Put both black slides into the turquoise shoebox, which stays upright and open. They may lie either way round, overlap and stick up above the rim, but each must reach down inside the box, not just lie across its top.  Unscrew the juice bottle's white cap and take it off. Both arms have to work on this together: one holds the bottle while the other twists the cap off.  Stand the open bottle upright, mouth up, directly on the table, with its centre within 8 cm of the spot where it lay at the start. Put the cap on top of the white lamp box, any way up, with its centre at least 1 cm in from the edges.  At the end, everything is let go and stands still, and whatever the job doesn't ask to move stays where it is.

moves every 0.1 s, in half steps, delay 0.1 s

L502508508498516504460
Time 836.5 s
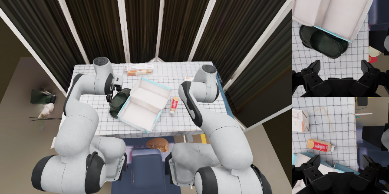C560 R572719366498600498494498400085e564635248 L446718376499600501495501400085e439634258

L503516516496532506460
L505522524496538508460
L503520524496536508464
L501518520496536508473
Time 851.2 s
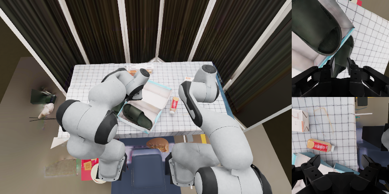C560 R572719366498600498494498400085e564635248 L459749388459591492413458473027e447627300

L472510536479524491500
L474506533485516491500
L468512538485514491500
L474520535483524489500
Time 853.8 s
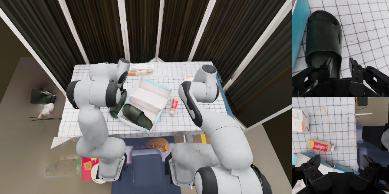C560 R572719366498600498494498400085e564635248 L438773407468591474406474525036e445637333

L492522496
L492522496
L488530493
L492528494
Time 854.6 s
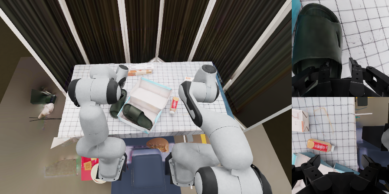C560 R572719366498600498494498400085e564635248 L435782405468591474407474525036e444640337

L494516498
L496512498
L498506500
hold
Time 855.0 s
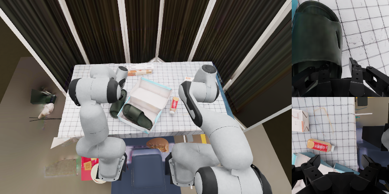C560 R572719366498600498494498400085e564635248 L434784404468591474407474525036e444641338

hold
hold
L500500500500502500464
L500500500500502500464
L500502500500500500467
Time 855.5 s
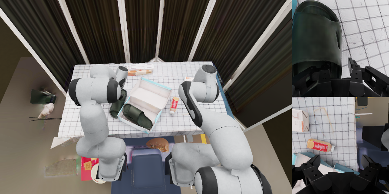C560 R572719366498600498494498400085e564635248 L434784405467591475407474525023e444641339

L500502498500500500477
L500500498500500500486
L502500498500500500493
L502496498500500500493
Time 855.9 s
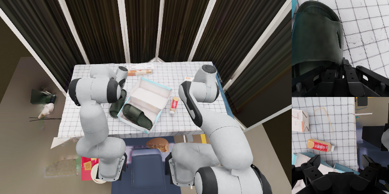C560 R572719366498600498494498400085e564635248 L434784405467591475407474525006e444640338

L500492498500500500494
L492468504
L484446507
L479426509
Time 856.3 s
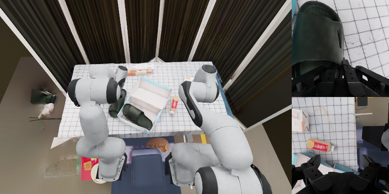C560 R572719366498600498494498400085e564635248 L432779406467591475407473525006e444639335

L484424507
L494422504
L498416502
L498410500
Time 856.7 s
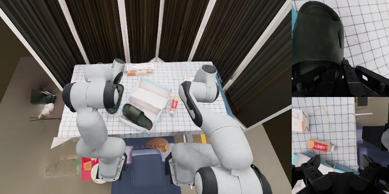C560 R572719366498600498494498400085e564635248 L430763407467591475407473525006e443634327

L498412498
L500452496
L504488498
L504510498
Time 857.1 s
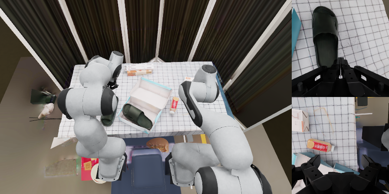C560 R572719366498600498494498400085e564635248 L429751407467591475407473525001e443631320

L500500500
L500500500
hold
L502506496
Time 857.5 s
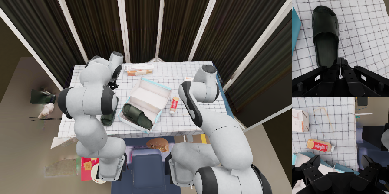C560 R572719366498600498494498400085e564635248 L429752407467591475407474525001e443631320

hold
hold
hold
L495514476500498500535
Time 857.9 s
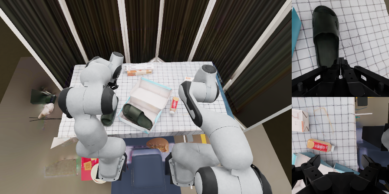C560 R572719366498600498494498400085e564635248 L429752407467591475407474525001e442631320

L489530451500494502535
L484542435502494502531
L488526461502498500523
L486530473502498500514
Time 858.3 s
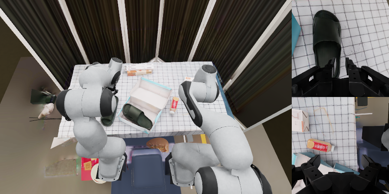C560 R572719366498600498494498400085e564635248 L427759397468591474406473522030e442630318

L481544475500498502505
L478558467
L479562475
L479552487
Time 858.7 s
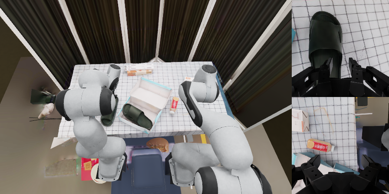C560 R572719366498600498494498400085e564635248 L423768391468591473406473521036e441631320

L481552489
L488534493
L490524493
L490520493
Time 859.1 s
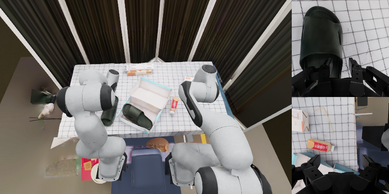C560 R572719366498600498494498400085e564635248 L421776390468591473406473521036e440633325

L488528491
L490526495
L492516498
L494514498
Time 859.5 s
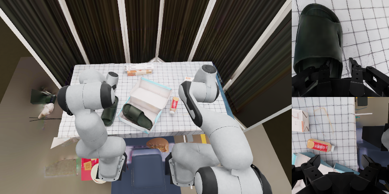C560 R572719366498600498494498400085e564635248 L419781388468591473406473521036e439634327

L494514496
L494516496
L492514498
L494510498
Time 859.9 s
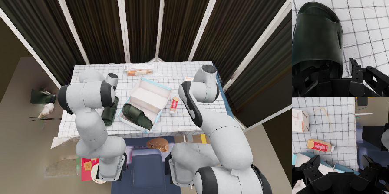C560 R572719366498600498494498400085e564635248 L418783387468591473406473521036e439635328

L496506500
hold
hold
hold
L498502500500500500464
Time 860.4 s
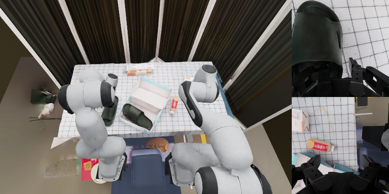C560 R572719366498600498494498400085e564635248 L418784387467591473406473521036e439635329

L500502500500500500464
L500500500500500500468
L500502500500500500477
L500500500500500500486
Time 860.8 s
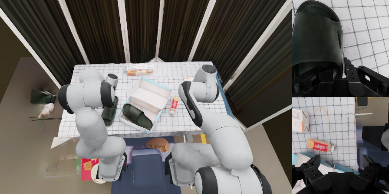C560 R572719366498600498494498400085e564635248 L418784387468591473406472521007e439635329

L500500500500500500493
L500496498500500500493
L500492498500500500494
L500456498
L500424498
